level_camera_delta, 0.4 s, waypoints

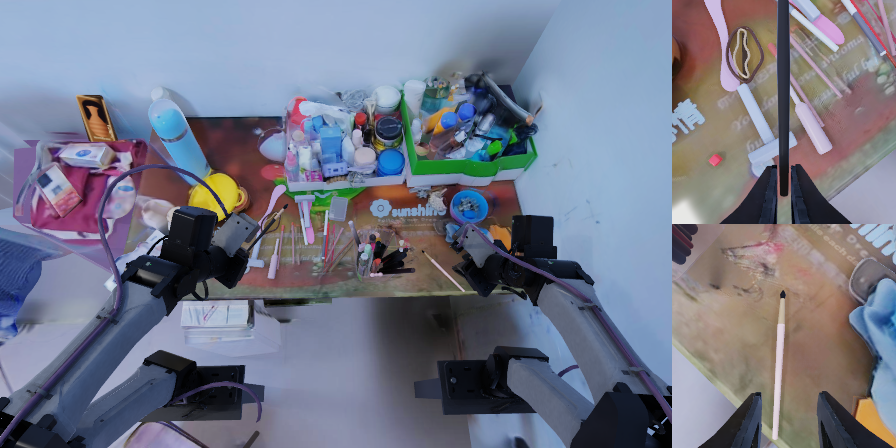R 273 769 257, -35 85 38, 71 -2 70, 28. L -193 731 267, 31 84 45, 82 1 -57, 6. Camera 854, 0 91 42, 100 0 0

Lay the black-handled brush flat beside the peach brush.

R399382555498455507501 L506458553498561497494
